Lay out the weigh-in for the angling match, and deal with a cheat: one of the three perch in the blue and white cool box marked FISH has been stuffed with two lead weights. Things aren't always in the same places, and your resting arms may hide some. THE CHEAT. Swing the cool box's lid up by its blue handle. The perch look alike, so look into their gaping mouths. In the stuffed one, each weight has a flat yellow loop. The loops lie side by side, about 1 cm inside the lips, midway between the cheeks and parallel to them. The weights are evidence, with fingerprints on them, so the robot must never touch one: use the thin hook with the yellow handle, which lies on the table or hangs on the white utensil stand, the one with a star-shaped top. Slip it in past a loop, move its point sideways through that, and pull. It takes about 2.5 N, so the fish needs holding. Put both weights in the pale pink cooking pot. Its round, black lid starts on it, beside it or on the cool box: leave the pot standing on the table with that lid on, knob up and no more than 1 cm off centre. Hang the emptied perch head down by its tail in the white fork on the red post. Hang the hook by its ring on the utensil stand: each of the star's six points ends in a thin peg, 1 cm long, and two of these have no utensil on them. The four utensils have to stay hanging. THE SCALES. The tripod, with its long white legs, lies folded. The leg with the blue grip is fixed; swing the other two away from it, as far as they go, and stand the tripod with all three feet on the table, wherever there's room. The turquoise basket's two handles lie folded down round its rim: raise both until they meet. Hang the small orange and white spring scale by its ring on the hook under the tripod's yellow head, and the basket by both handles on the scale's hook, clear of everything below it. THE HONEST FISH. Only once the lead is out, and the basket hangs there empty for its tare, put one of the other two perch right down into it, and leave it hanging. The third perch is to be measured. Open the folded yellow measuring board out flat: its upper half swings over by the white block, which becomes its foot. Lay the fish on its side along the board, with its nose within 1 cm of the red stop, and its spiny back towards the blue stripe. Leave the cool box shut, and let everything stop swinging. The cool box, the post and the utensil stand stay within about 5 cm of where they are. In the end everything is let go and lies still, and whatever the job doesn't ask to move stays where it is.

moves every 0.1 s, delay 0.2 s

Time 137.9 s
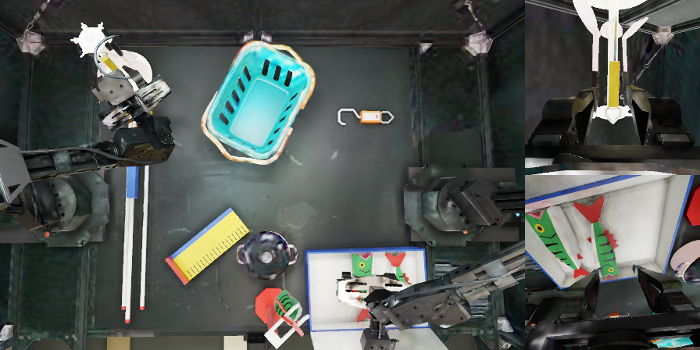C585 R560705209500600507400500505060 L424684322446530579417501444030

R509503491504496500500
R508503492504496500500
R508503491504496500500
R507502492503496500500
R505501493502497500500
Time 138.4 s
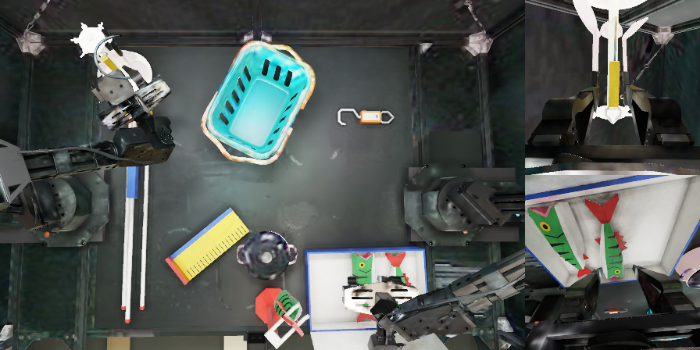C585 R564707208501599514400501500060 L424684322446530579417501444030

R502499493
R501499494
R500498494
R500498493
R500498493
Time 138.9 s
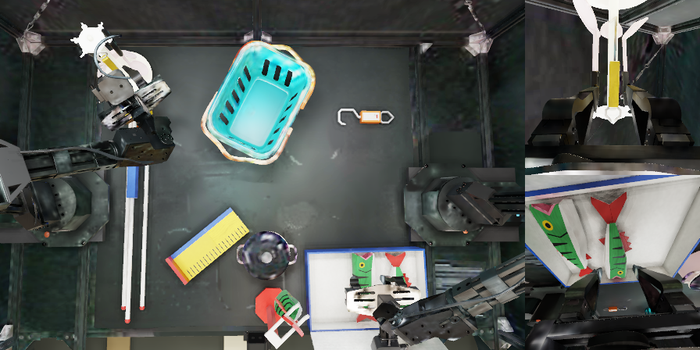C585 R565707207502599516400502498060 L424684322446530579417501444030

R500498493
R500498493
R500498493
R500498494
R500499497
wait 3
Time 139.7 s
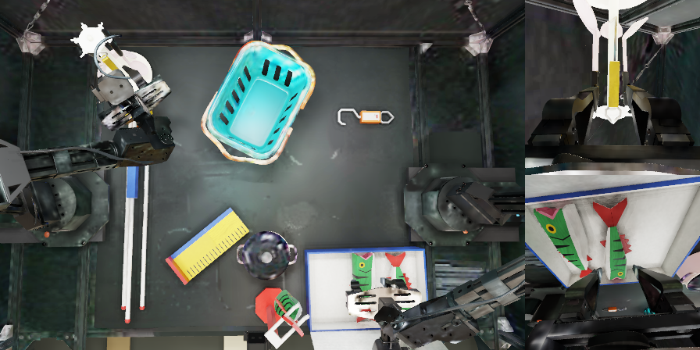C585 R565707206501599516400502497060 L424684322446530579417501444030

R501504499493500500500
R501507498486500500500
R501510501481501500500
R501511503480502500500
R501513503487503500500
R501515503494503500500
R502514503
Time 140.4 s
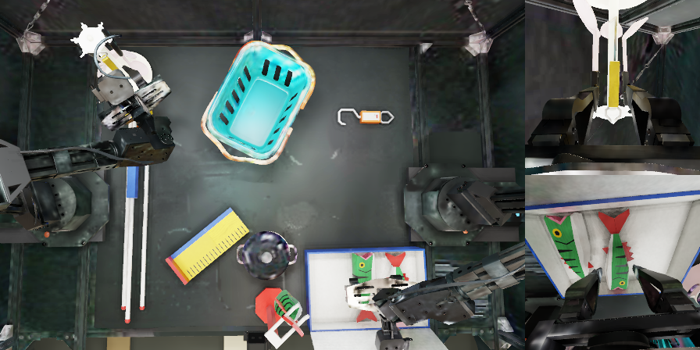C585 R566711205502600493400502496060 L424684322446530579417501444030

R502514504
R502513504
R502512504
R502511504
R502511504
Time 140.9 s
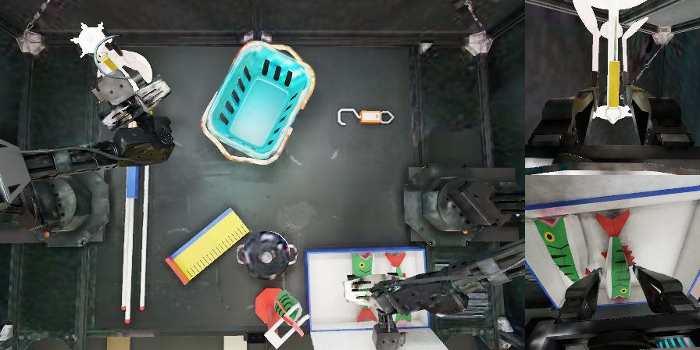C585 R566716204501600491400501497060 L424684322446530579417501444030

R502511505
R503508505
R502505504
R503504505
R502503505
